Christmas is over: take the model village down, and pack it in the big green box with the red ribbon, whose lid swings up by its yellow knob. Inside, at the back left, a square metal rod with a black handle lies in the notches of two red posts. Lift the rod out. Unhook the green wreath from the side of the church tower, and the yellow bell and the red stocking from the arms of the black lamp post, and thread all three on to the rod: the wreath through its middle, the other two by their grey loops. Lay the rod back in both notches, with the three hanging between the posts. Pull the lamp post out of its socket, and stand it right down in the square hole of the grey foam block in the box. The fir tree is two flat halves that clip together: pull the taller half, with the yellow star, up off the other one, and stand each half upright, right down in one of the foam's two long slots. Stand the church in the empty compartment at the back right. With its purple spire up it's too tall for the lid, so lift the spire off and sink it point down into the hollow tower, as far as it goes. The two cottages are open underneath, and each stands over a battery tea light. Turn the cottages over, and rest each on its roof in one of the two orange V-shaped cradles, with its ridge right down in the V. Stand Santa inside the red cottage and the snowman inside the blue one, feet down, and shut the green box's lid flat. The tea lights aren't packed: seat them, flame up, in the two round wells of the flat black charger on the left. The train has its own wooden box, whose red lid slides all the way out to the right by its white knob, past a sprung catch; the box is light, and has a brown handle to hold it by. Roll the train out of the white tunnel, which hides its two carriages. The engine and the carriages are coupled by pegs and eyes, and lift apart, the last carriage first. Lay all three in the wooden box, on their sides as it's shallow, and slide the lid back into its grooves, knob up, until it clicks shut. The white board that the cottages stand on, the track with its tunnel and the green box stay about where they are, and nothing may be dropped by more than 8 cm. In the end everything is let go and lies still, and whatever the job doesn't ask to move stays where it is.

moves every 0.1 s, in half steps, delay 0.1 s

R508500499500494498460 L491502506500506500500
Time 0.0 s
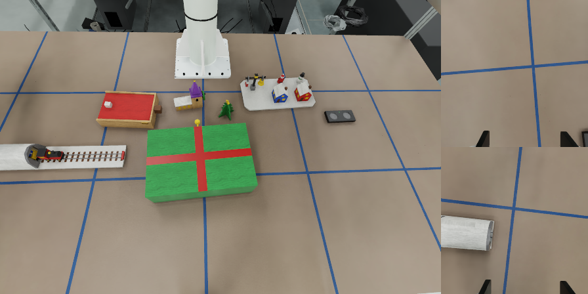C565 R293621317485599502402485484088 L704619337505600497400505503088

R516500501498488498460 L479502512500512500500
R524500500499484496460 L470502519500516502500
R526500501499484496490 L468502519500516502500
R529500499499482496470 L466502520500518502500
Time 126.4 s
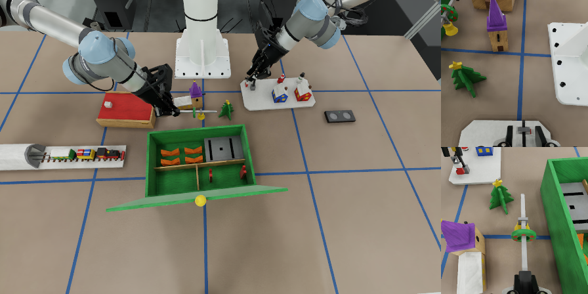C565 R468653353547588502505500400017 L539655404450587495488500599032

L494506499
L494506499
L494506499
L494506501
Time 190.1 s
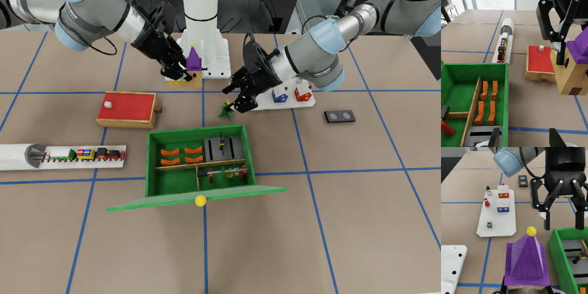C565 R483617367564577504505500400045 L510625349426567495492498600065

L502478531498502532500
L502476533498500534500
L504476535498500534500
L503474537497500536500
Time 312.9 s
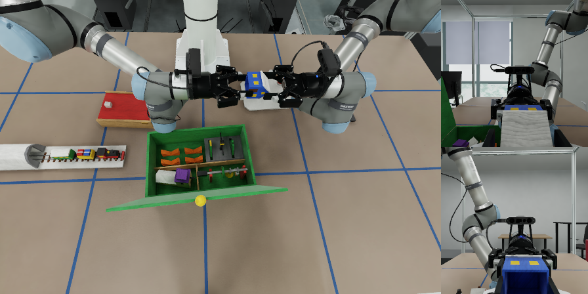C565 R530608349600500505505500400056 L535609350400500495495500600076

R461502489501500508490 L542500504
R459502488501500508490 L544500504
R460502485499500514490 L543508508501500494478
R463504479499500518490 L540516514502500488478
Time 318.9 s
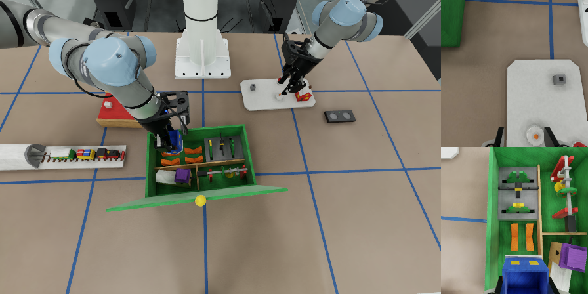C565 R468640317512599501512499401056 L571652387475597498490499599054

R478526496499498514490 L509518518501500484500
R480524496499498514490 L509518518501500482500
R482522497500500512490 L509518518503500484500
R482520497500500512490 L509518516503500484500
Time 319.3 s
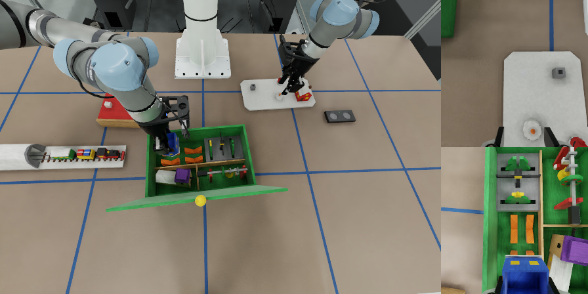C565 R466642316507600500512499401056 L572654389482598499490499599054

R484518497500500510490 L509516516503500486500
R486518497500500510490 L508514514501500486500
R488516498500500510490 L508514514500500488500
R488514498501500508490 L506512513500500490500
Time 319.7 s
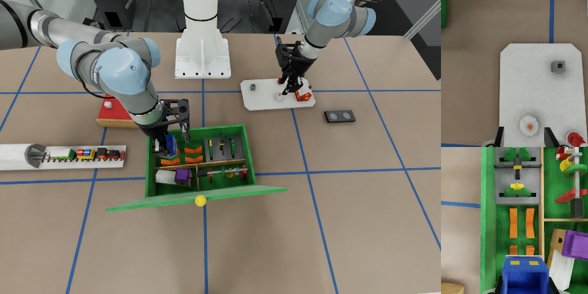C565 R464644316503600500512500401056 L573656390488599499489499599054

R492512499499500506490 L504508511501500492500
R494508499 L502508509501500492500
R498506502 L502508509501500494500
R500504502 L502508509501500494500
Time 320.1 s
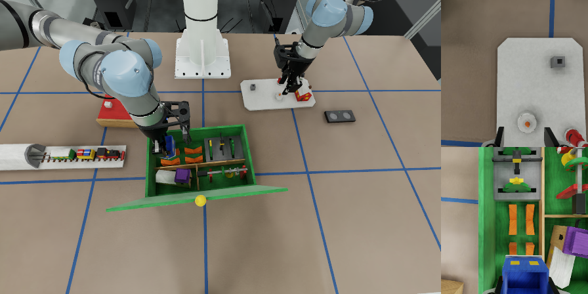C565 R463645316501600499512499401056 L574657391492600500489499599054

R500504502 L501506508501500494500
R500504502 L501506506
L501506506501500494500
L501506506
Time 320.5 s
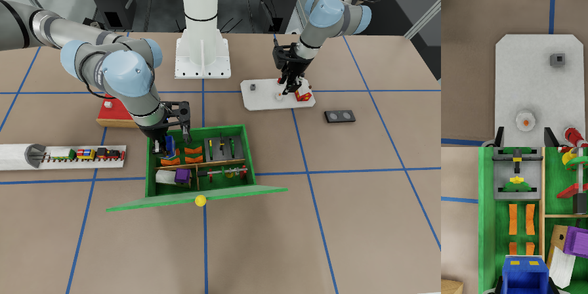C565 R463645316500600499512499401056 L575658392494600500489499599054

L501506506499500494500
L501506506
L501506506499500494500
L501506506
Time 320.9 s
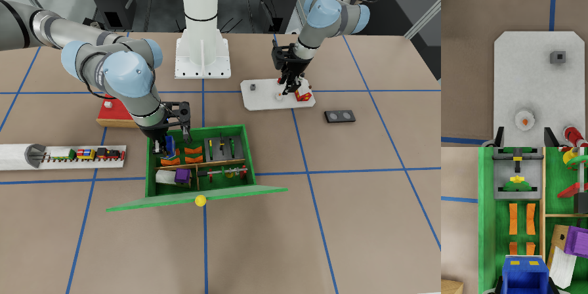C565 R463646316500600499512499401056 L575659392496600500489500599054

L502506509501500494500
L502506509
L502506509
L501504506
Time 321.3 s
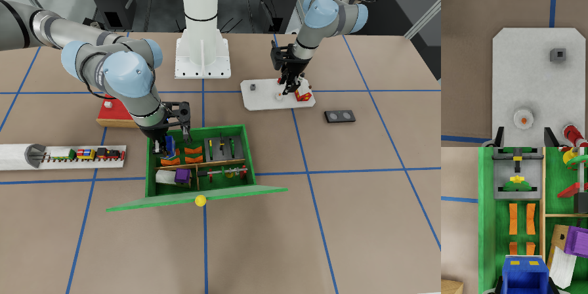C565 R463646316500600499512499401056 L576659393499600500489500599054

L499502504
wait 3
R500510498
R500520498
R498530498
R498536500
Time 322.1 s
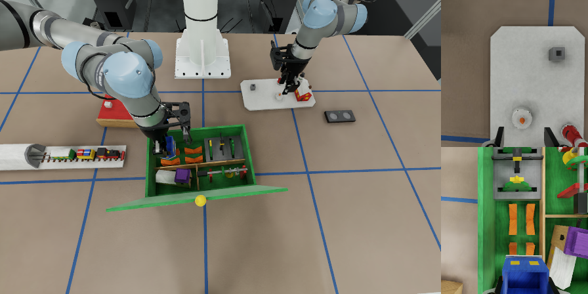C565 R463647316500600499512499401056 L575660394499600500489499599054

R498532502
R496532501
R496530501
R496530501
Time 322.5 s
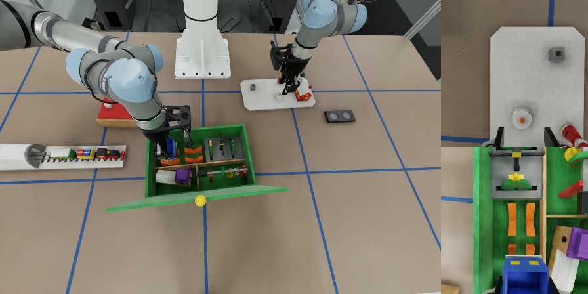C565 R463650315500600499512499401056 L575660394499600500489499599054

R498530502
R498530502
R498528502
R496526501
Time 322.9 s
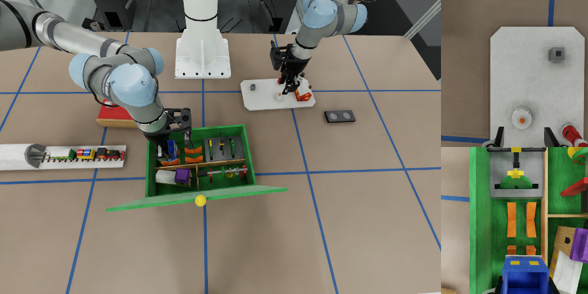C565 R463653315500600499512499401056 L575660394499600500489499599054

R496524501
R496522501
R496520501
R498518502
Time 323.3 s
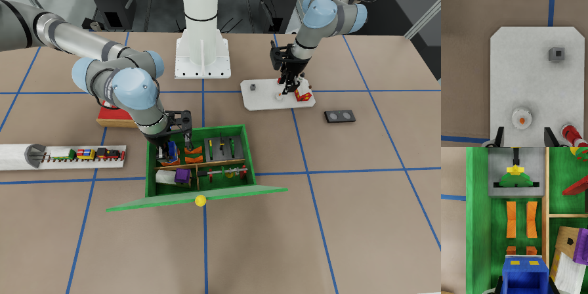C565 R463655315500600499512499401056 L575660394499600500489499599054

R498516502
R497516504
R497514504
R497514504
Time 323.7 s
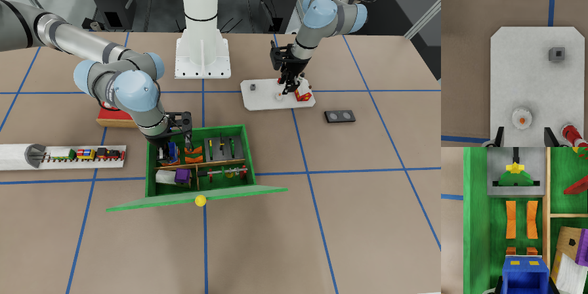C565 R463657315500600499512499401056 L575660394499600500489499599054

R496514501
R496514501
R496514501
R496514501
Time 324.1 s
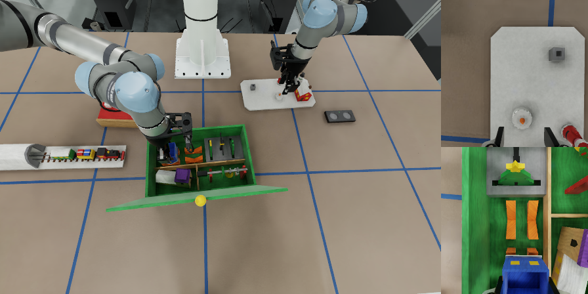C565 R463658315500600499512499401057 L575660394499600500489500599054

R496514501
R496514501
R497514504
R497512504
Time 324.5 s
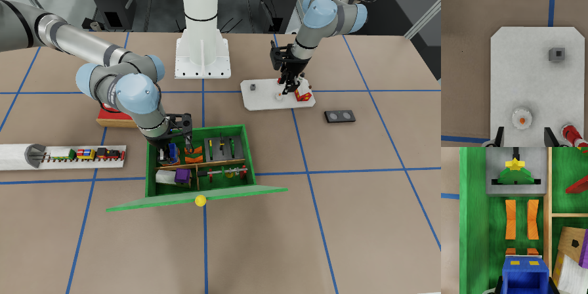C565 R463659315500600499512499401057 L575660394499600500489500599054

R497510504
R496508501
R496508501
R496506501
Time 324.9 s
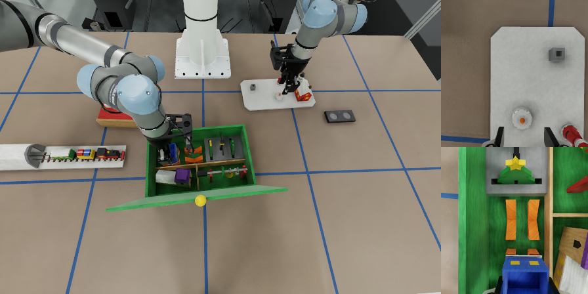C565 R463660315500600499512499401057 L575660394499600500489500599054

R498504502
hold
hold
hold
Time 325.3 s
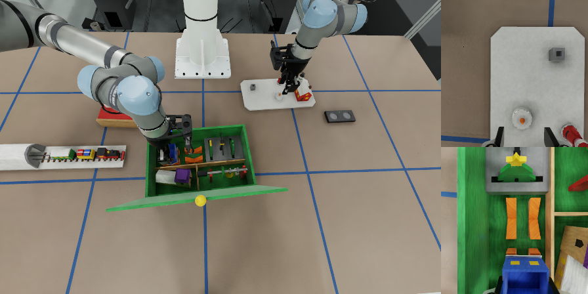C565 R463660316500600499512499401057 L575660394499600500489499599054

hold
L500510500500500498500
L500520500
L500528500
L500532500
L498526500
L498526500
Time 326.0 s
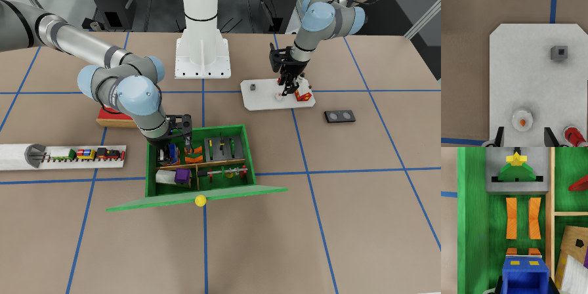C565 R463660316500600499512500401057 L576663394500600501489499599054

L498524500
L500524500
L500522502
L500522502
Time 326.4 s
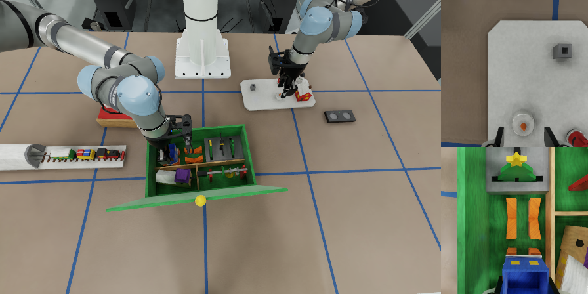C565 R462660316500600500512500401057 L576665394500600501489499599054

L498520502
L498518500
L498516500
L498514500
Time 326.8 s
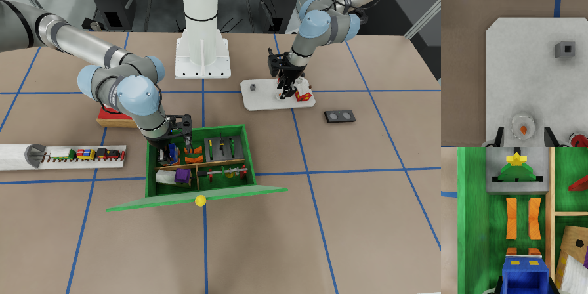C565 R463660316500600499512499401057 L576668394500600501489499599054

L498514500
L498512500
L498512500
L498510500
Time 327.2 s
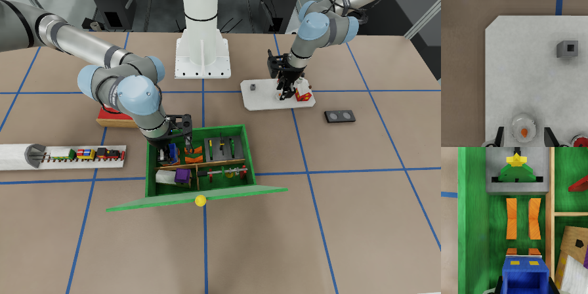C565 R463660316500600499512499401057 L576669394500600501489499599054

L500510502
L500510502
L500510502
L498510500
